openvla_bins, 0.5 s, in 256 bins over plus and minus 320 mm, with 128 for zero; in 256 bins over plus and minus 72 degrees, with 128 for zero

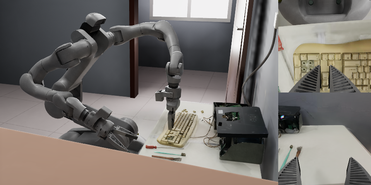R -39 238 1386, 85 51 -14, -34 32 -88, 119. L 179 192 1684, -1 94 34, 37 -32 87, 19. Base. Camera 831, 0 -94 -34

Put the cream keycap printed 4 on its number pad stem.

128 128 128 128 128 128 253 148 107 174 128 149 134 40 128 128 128
